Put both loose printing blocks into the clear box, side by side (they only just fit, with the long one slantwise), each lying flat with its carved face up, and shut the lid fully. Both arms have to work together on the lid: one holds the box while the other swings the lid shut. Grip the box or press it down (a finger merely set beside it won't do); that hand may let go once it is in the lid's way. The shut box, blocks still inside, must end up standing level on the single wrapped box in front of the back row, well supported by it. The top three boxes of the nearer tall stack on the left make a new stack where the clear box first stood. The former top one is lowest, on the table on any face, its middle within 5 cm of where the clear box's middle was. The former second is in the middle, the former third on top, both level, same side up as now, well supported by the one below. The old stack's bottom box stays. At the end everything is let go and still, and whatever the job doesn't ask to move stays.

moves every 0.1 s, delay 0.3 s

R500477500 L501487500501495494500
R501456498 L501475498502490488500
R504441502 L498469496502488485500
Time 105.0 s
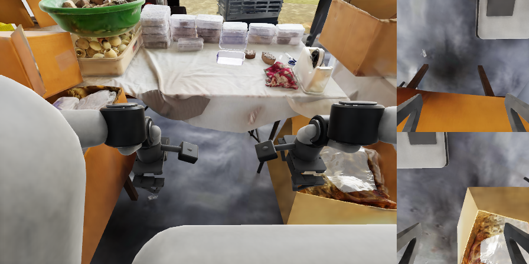C546 R559615321500600501501499600089e614526268 L471614320502600499499499400089e414527267

R508444504499500501500e495459477 L496470494501488485500e500463465
R512456507498499505500e495464472 L496481493502489488500e503468470
R516464514499498508500 L496487499505491491500
R519469514499498510500 L497491500506492492500
R513484505498499506500 L498496498503494495500
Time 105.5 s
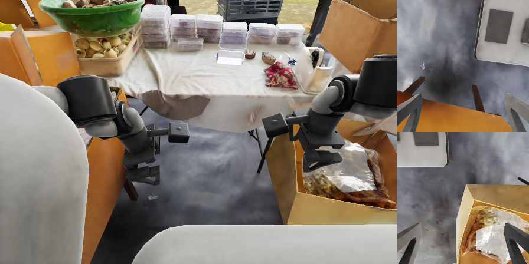C546 R559592323498600501498499600089e613514261 L472602319523597503515499401089e412517257

R514484507497499506500 L498498496502494495500
R513480510496497509500 L503496496504494492500
R520473517498498510500 L501495495505492491500
R514486507498500506500 L499497495503494494500
R511486507498499507500 L500498495503495494500
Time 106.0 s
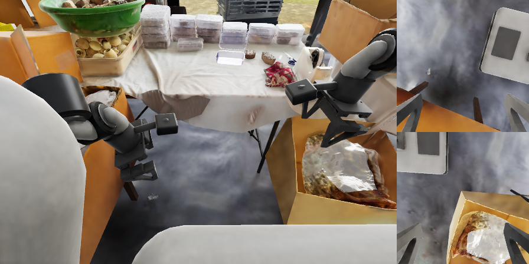C546 R565579330484599500492499600089e613507252 L470598321533593515527506404089e413511249

R511481509497497510500 L502496496504493492500
R519474517498497511500 L501496495504492490500
R512487508497498507500 L500497497502495494500
R510488507496498507500 L499498497502494494500
R508484509496496509500 L500496497504493493500e507499483
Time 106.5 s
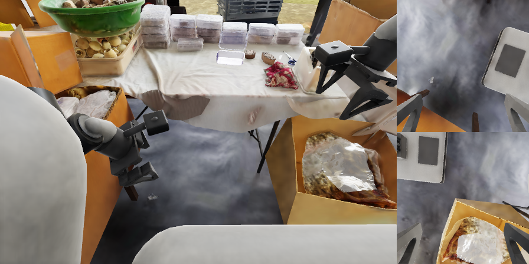C546 R572566337470595499488497599089e613505251 L470596320542587526537510408089e414507242

R513479514498498509500 L499497496504492492500e507500481
R510486508498498508500 L499491504506495495500
R502496503498498505500 L503483509510494492500
R500502499498499502500 L501489500508489488500
R499503497 L497493495507486486500
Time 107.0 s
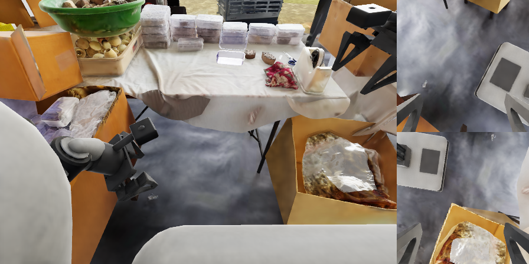C546 R579556343459591496484497599089e613506254 L468597316548581533548507413089e417505235

R499503497 L497492495508487486500
R499503498 L497492496508487486500
R499503498e496497502 L495493496507486486500
R499502498e496496501 L494494497507487488500e503504489
R500498500 L495495497506489490500e502505491
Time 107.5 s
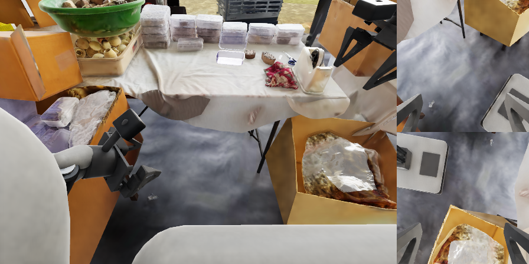C546 R579555344457590496483497599089e614507255 L470591318555565552561511421089e419504229

R499494502 L498490502506492492500
R501502499 L501487505507493492500
R501503499 L499493500505492491500
L499496497505492491500
L498499498503494493500
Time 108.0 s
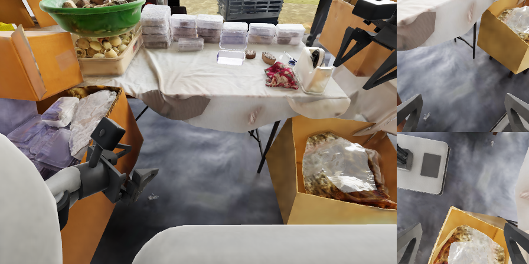C546 R579555344456590495483497598089e613506256 L467589316555548568576505435089e420505225

L500500499501497497500
hold
hold
hold
B505500500
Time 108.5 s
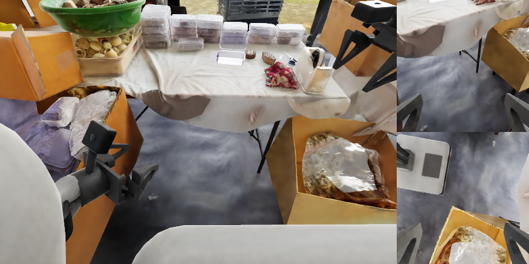C546 R579556344456590494483498598089e613506256 L467586316553536576582502442089e419506226

B510500500
B515500500
B518500500
B519500501
B519500501
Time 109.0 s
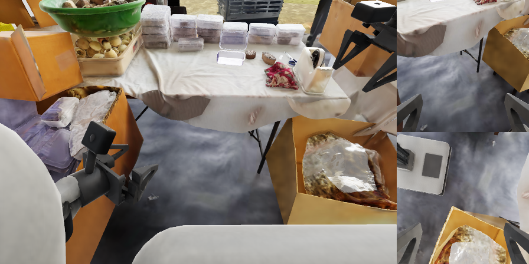C546 R580560343456590493482499598089e615509256 L468589315552537577583502444089e421509225

B520500501
B520500501
B520500501
B520500501
B520500501
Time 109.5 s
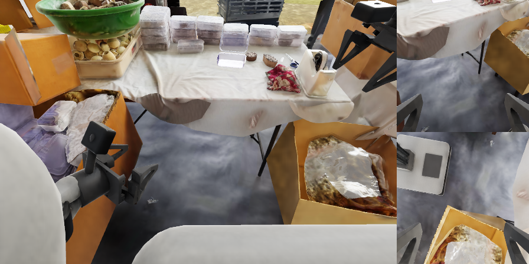C545 R578557343456590493482499598089e612507255 L466586315552536577583502444089e419507225

B520500501
B520500501
B519500501
B519500501
B519500501
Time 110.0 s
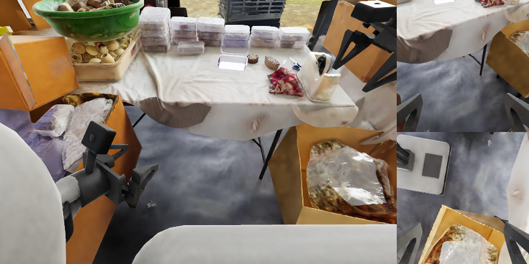C545 R579554345456590493482499598089e613504257 L467584317552536577582501443089e420504227

B520500501
B520500501
B520500501
B520500501
B520500501
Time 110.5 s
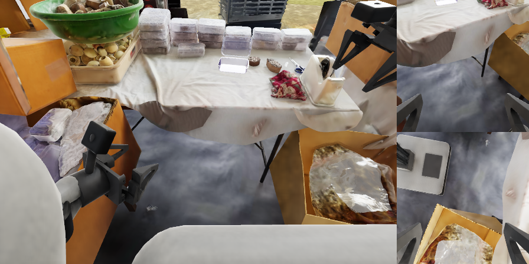C546 R580557341456590494483499598089e614507253 L468586314552536577582501443089e420507224

B520501501
B520501501
B520501501
B519501501
B519501501
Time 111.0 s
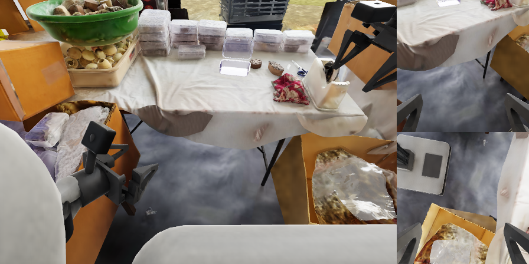C546 R580558343456590493482499598089e613508255 L468588315552536577583501444089e420508225

B519501501
B520500501
B520500501
B520500501
B520501501
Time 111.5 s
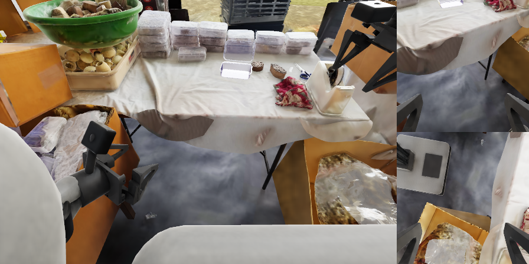C545 R579555342456590493482499598089e613505254 L467585314552536577583501444089e420505224

B520501501
B520501501
B520501501
B520501501
B519501501
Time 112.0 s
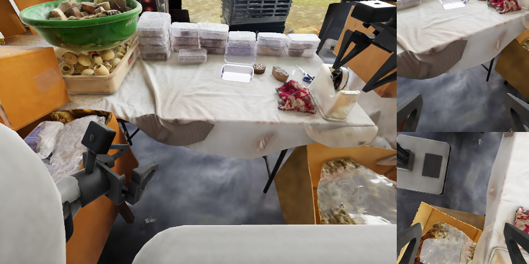C546 R578556346456590493481499598089e612506259 L466586318551536578583501444089e420506227

B519501501
B519501501
B520500501
B520500501
B520501501
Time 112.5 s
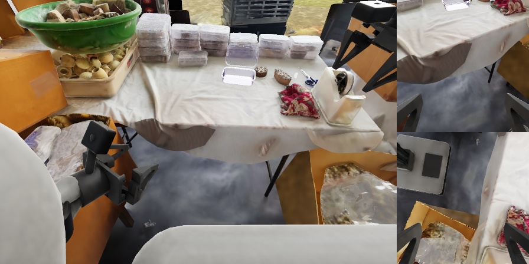C545 R581557346456590494483499599089e615507258 L469587319553536577582501443089e422507229

B520501502
B520501501
B520501501
B520501501
B520501501
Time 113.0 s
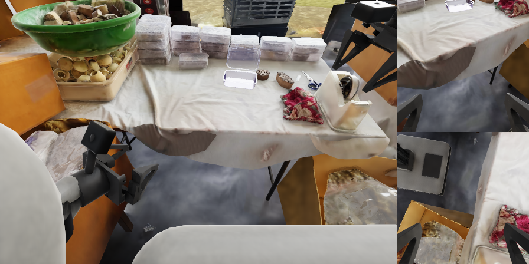C546 R580557343456590494483499599089e613507255 L468586316553536577582501443089e420507226

B520501501
B519500501
B519500501
B519500501
B520501501
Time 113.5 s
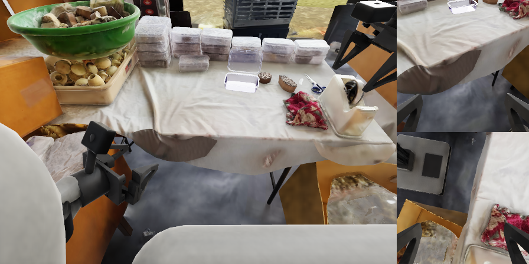C545 R579556346456590492480499598089e615506259 L467586316550536578584501445089e422506225

B520501501
B520501502
B520501501
B520501501
B520501501
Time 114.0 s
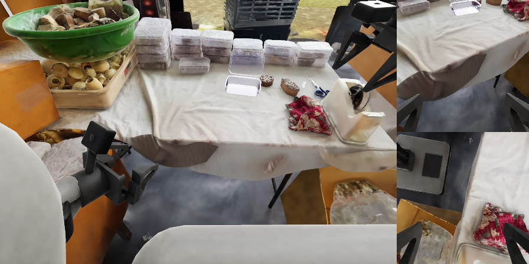C546 R582559340456590493482499598089e616509252 L470589312552536577583501444089e423509222

B520501501
B520501501
B519501501
B519501501
B519501501
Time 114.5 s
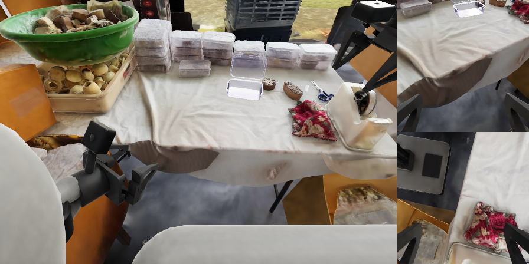C546 R578558348456590493482499598089e613508260 L466587320552536577583501444089e419508229

B520501501
B520500501
B520500501
B520500501
B520501501
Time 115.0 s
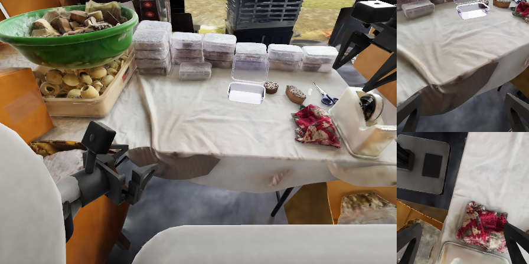C544 R580554346456590494484499599089e613503258 L468583320553536576582501442089e419503231

B520501501
B520501501
B520501501
B520501501
B520501502
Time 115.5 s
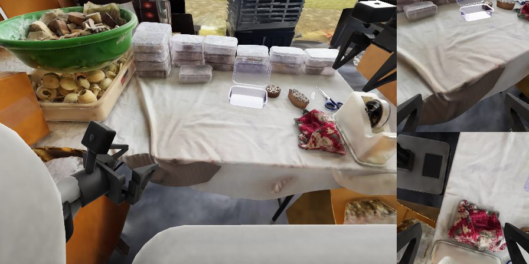C545 R578557339456590494484499599089e611507251 L466587314553536576582501442089e417507224

B519501501
B519501501
B519501501
B520501501
B520501501
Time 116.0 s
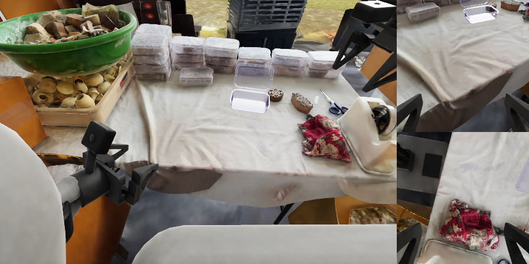C545 R579551344456590493482499598089e613501257 L467581317552536577583501444089e420501226

B520501501
B520501501
B520500501
B520500501
B520500501
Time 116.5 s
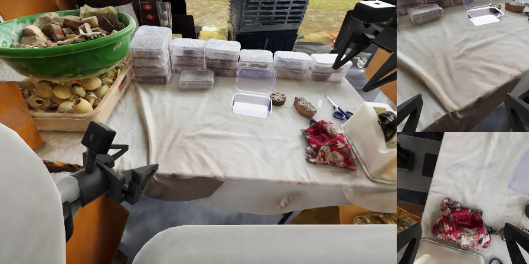C545 R579557346456590493482499598089e613507258 L467587318552536577583501444089e420507228

B520501501
B519501502
B519501501
B519501501
B520501501
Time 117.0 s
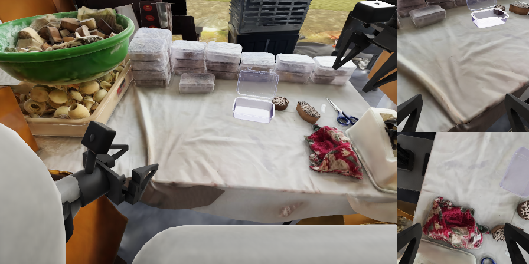C546 R576556344456590493482499598089e610506256 L464586316552536577583501444089e417506226

B520501501
B520501501
B520501501
B520501501
B520501501
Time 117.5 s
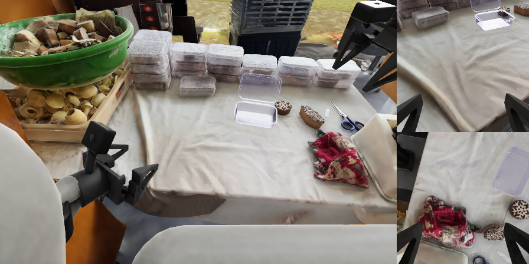C546 R579558344456590494483499599089e612508256 L467587317553536577582501443089e419508227

B520501501
B520501501
B520501501
B520500501
B519500501
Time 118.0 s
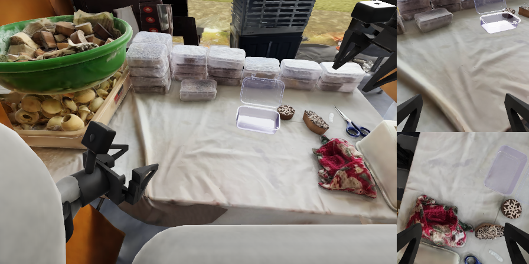C545 R580557345456590494483499598089e614507257 L468587318553536577582501443089e421507228

B519500501
B519501501
B520501501
B520501502
B520501501
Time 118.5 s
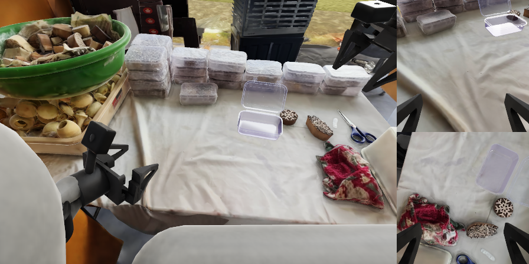C545 R582554343456590493482499598089e616504256 L470584315552536578583501444089e423504224

B520501501
B520501501
B520501501
B520501501
B520501501
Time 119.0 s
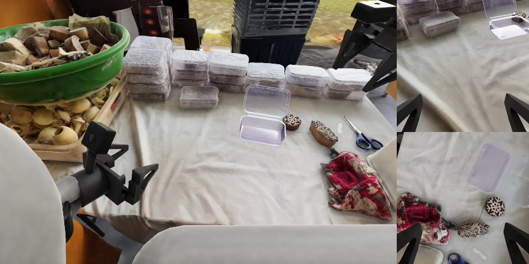C545 R579557346456590493482499598089e614507258 L467587317552536578583501444089e421507227

B520501501
B519501502
B519501502
B519501501
B520501501
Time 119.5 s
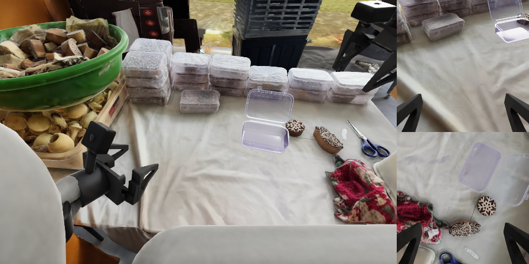C546 R581556345456590493482499598089e615506257 L468586317552536577583501444089e421506227

B520500501
B520500501
B515500501
B510501500
B505501500
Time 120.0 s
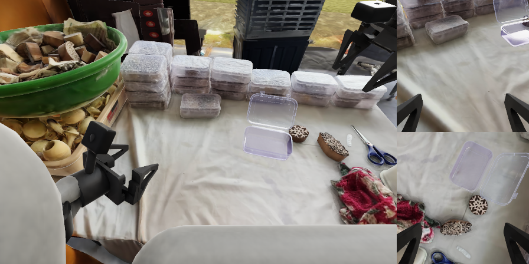C545 R580556345456590494483499599089e614506257 L468585318553536577582501443089e420506228

hold
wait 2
R500515502500501500500
R501530505499502500500
R501534505
R501535506499502501495
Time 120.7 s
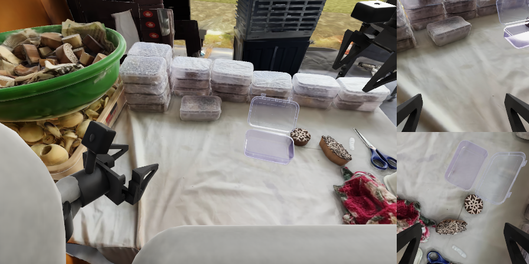C545 R579556348456590494483498598089e613506260 L467586320552536577582501443089e419506230

R502534508501503501495
R502533506
R501534505499502501500
R501535507
R502534506500502500500
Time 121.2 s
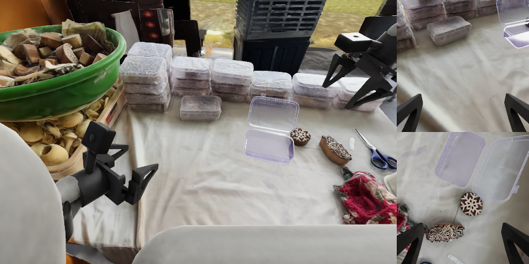C545 R579570350455589495486498599084e613510263 L467586320552536577582501443089e419506230

R500535505499502500493
R500533506500503501493
R500531506
R500521502
R497515502
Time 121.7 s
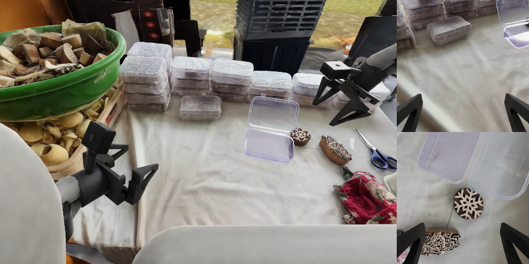C545 R580587354454589496491499600079e614516268 L467586320552536577582501443089e419506230

R496515502
R496516502500501500500
R496515500
R498511501
R498509501
